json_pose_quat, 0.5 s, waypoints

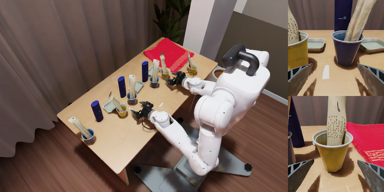R 461 -198 47, 93 -12 -34, -13 -99 0, 80. L 461 180 42, 94 -6 -33, -6 -100 1, 80. Camera -68 697 1082, 41 -47 -78, -75 -66 0
{"right": {"position": [0.461, -0.198, 0.047], "rotation": [0.038, 0.817, -0.051, 0.574], "gripper": 0.080}, "left": {"position": [0.461, 0.180, 0.042], "rotation": [0.021, 0.816, -0.020, 0.577], "gripper": 0.080}}

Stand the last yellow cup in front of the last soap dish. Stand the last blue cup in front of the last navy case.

{"right": {"position": [0.384, -0.245, 0.050], "rotation": [0.091, 0.810, -0.128, 0.565], "gripper": 0.081}, "left": {"position": [0.429, 0.315, 0.043], "rotation": [0.018, 0.818, -0.022, 0.574], "gripper": 0.081}}
